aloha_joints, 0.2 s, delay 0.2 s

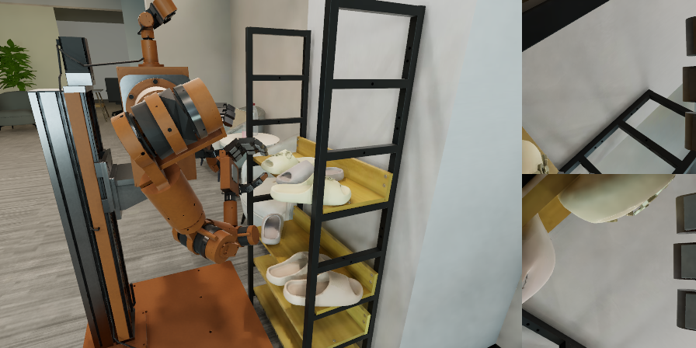R joints 113 -111 -118 -27 -28 -88 -77, 375 79 866, 91 -40 -1, 7 18 -98, 62, tips -135 -48 135, -163 -118 133, -140 -147 130, -115 -172 117. L joints -127 -43 -3 84 -19 110 -141, 282 225 962, 85 -49 -16, 25 11 96, 76, tips -135 52 134, -168 138 127, -145 167 126, -117 190 115. Camera -31 -916 1230, 35 87 -34, 93 -37 0
[-2.212, -0.745, -0.055, 1.471, -0.338, 1.916, -2.466, 0.63, -0.135, 0.052, 0.134, -0.168, 0.138, 0.127, -0.145, 0.167, 0.126, -0.117, 0.190, 0.115, 1.965, -1.934, -2.068, -0.475, -0.497, -1.538, -1.344, 0.54, -0.135, -0.048, 0.135, -0.163, -0.118, 0.133, -0.140, -0.147, 0.130, -0.115, -0.172, 0.117]

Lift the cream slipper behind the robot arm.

[-2.212, -0.745, -0.055, 1.471, -0.338, 1.916, -2.466, 0.62, -0.135, 0.052, 0.134, -0.168, 0.137, 0.127, -0.144, 0.167, 0.126, -0.116, 0.190, 0.115, 1.845, -1.921, -2.104, -0.566, -0.522, -1.532, -1.384, 0.74, -0.134, -0.042, 0.139, -0.188, -0.137, 0.128, -0.165, -0.167, 0.125, -0.139, -0.192, 0.113]
